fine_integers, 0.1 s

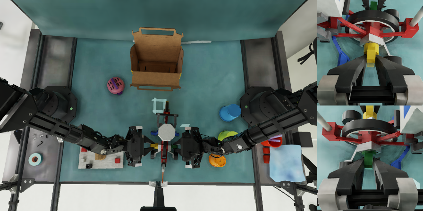R -167 -78 52, 1 67 -74, 100 -2 -1, 11. L -163 31 48, 1 -77 -64, -100 -1 0, 11. Camera -152 -1 784, 21 0 -98, 0 -100 0
-16720,-7762,5210,-18153,-17743,-6852,1135,-16274,3056,4801,17124,-16940,7970,1128

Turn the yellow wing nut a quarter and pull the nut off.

-16412,-7963,5084,-18184,-17831,-6842,0,-16453,4325,5000,17067,-16857,7968,0
